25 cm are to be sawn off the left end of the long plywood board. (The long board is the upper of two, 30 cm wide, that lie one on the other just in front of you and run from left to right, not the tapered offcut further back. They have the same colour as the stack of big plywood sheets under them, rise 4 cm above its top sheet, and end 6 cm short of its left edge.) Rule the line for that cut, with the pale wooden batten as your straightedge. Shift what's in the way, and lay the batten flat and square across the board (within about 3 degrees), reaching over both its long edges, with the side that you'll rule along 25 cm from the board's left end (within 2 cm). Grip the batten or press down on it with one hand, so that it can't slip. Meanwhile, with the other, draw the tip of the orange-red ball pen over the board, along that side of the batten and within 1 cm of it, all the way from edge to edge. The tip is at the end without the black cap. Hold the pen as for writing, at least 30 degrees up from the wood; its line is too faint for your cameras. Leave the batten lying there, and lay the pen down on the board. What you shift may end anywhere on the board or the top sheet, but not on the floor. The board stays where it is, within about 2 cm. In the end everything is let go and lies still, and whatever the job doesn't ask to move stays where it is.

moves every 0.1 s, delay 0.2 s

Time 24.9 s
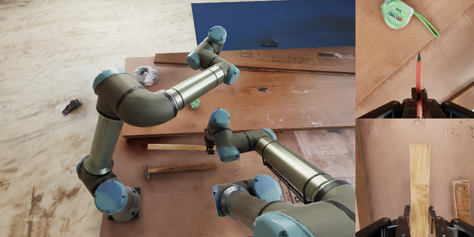C559 R534738339497600501497500400030 L535703441498595530421480558008

L445477458512485493492
L441482457512485493492
L439487456512485492492
L438492455512486492492
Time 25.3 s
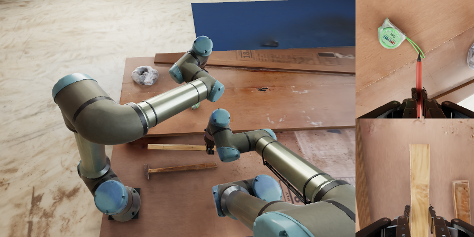C559 R534738339497600501497500400030 L516693427498590544411479539008

L438497455511486491492
L437502457511486491492
L438506459510487491492
L440510461510488491492
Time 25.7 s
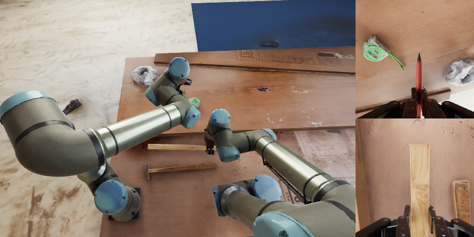C559 R534738339497600501497500400030 L496690413498583555404483522008

L444512463509489491492
L447514465509489491492
L451515469508490492492
L455516472507491493492
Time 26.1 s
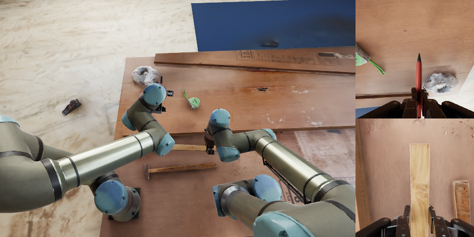C559 R534738339497600501497500400030 L472694397498575566400494503008

L461516477506493493492
L468515480505494494492
L474513485504495495492
L481509489503496497492
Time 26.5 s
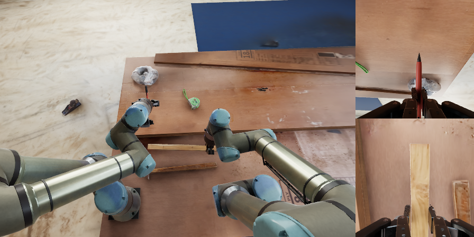C559 R534738339497600501497500400030 L456699387497569572400504493008

L488506494502498498492
L495503497
L499502499
hold
